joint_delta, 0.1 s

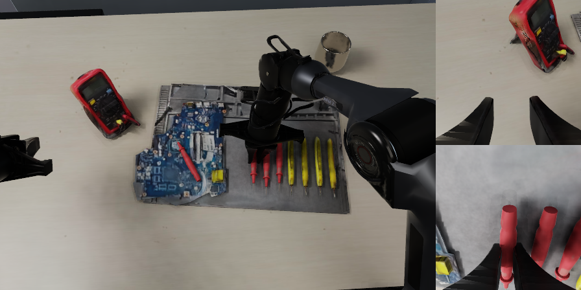R joints 31 125 -84 16 66 20, 315 -94 25, -23 12 -97, -9 -99 -10, 9. L joints 19 61 -34 -51 38 67, 286 311 166, 72 -14 -68, -19 -98 0, 29. Camera -18 -3 715, 46 -2 -89, -4 -100 0

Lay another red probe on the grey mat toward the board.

R503507506500492506511 L500500500500500500501
